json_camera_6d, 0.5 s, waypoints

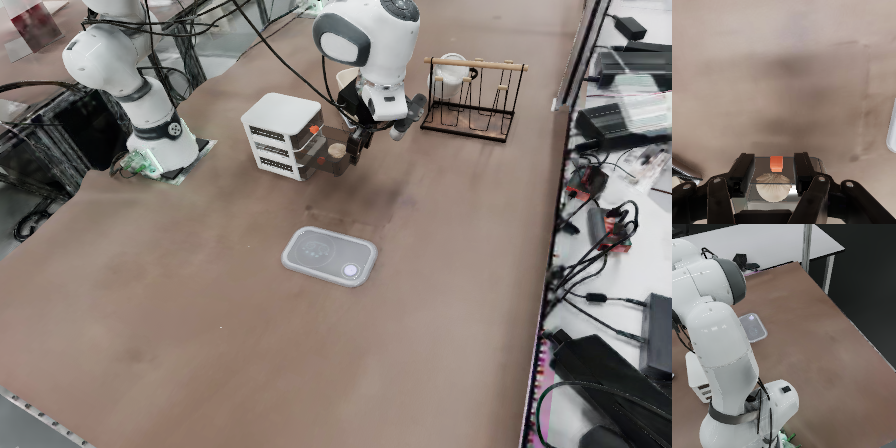R 58 -172 958, -13 50 86, -50 72 -49, 42. Camera 708, -12 -65 -75
{"arm": {"position": [0.058, -0.172, 0.958], "rotation": [0.859, 0.486, -0.158, -0.495, 0.716, -0.493], "gripper": 0.042}}

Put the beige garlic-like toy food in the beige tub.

{"arm": {"position": [0.011, -0.206, 0.947], "rotation": [0.868, 0.427, -0.254, -0.495, 0.697, -0.519], "gripper": 0.043}}
